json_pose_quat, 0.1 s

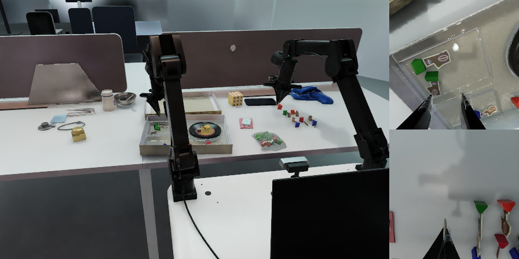R 450 -175 73, 2 11 -99, -8 -99 -11, 1. L 382 342 83, -5 -8 -100, -49 -86 10, 34. Camera -619 366 559, 87 -13 -48, -15 -99 0
{"right": {"position": [0.450, -0.175, 0.073], "rotation": [0.056, -0.998, 0.041, -0.007], "gripper": 0.001}, "left": {"position": [0.382, 0.342, 0.083], "rotation": [0.047, 0.965, -0.257, -0.015], "gripper": 0.034}}

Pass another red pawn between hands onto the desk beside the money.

{"right": {"position": [0.447, -0.179, 0.070], "rotation": [0.038, -0.999, 0.029, 0.003], "gripper": 0.000}, "left": {"position": [0.384, 0.354, 0.077], "rotation": [0.030, 0.967, -0.253, -0.017]}}
